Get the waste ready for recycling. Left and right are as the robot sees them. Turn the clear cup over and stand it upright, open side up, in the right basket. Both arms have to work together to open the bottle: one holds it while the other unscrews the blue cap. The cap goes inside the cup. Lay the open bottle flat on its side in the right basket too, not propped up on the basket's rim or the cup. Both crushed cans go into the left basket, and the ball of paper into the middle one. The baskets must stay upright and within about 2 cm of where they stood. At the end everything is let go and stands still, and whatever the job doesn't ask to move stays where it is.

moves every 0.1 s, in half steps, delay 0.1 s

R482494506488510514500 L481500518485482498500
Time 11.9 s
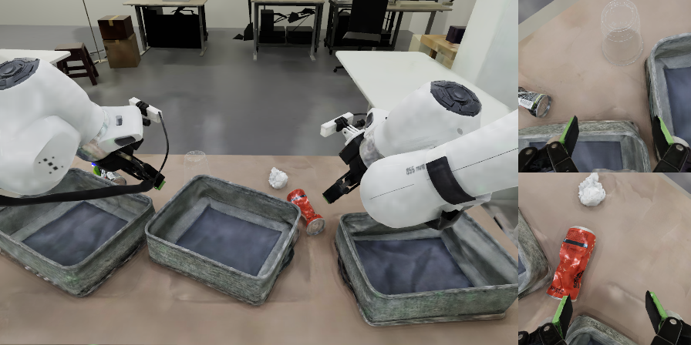C536 R549614385479585549576483562087e600504264 L440609386519585548587508451087e393504260

R462488511475520529500 L459498536470464497500
R440478520462526541500 L441492561460448498500
R434476523457530544500 L438492565456438501500
R444478519460524535500 L434494565457434507500
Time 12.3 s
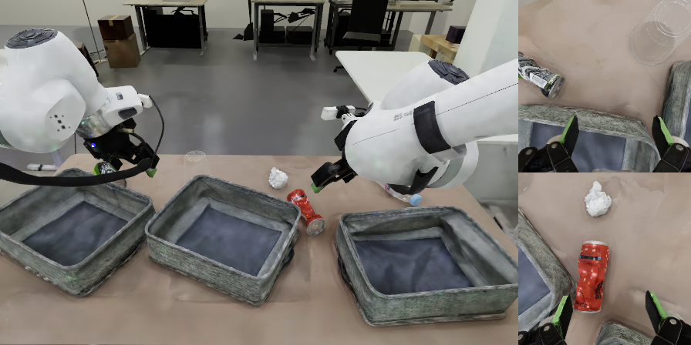C536 R541611387467588535587513548087e602504269 L430609393510594532598497479087e396504268

R455482515467520527500 L435492567459434510500
R478494506482512513500 L437492566463434515500
R493498504 L435492567465434519500
L432490569469432526500
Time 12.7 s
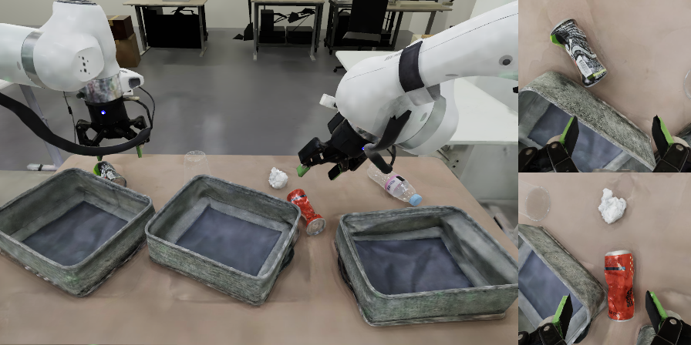C536 R534609389457587523588535533087e599504275 L415609406493600504595506530087e400509291

L432488566470432527500
L445488556476446526500
L457490549481458523500
L481490523492478514500
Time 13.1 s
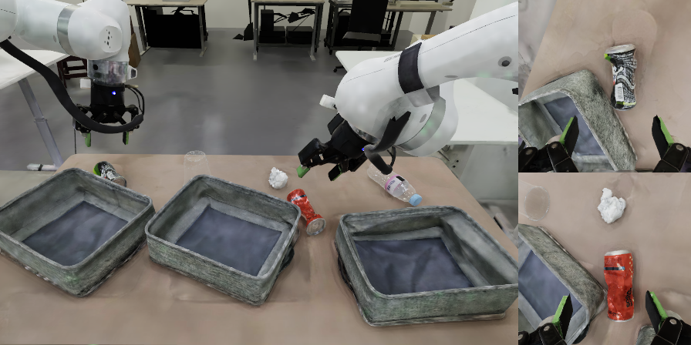C536 R534609389457587523588534533087e599504275 L402608418479595478570531565087e402521315

L495492508498496504500
L501494497
L499496498
hold
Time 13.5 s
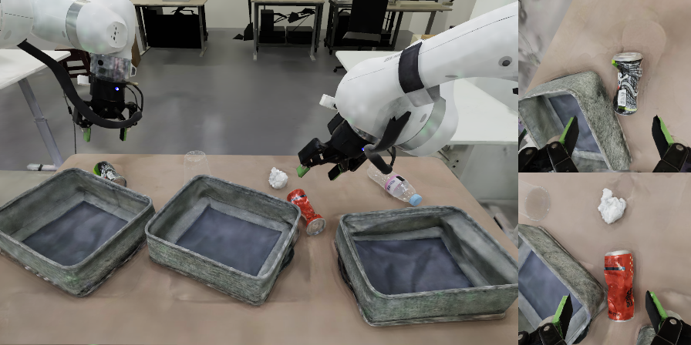C536 R534609389457587524588534533087e600504275 L401607420476594474565535568087e403526321

hold
hold
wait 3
R493524509 L491526501500504500500
R487548517 L484552500500506500500
